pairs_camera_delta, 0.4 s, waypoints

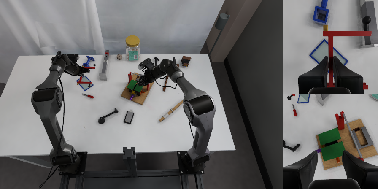R 2 -76 963, -54 24 81, 64 -51 58, 46. L -376 -126 1064, 10 18 98, 99 4 -11, 8. Camera 951, 1 -50 -87

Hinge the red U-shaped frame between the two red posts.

R: position x=-3 y=-10 z=-11 rotation rx=-15.5 ry=+1.2 rz=+22.4 grip=-1 | L: position x=+92 y=-34 z=-64 rotation rx=+13.9 ry=+10.0 rz=-20.0 grip=-8
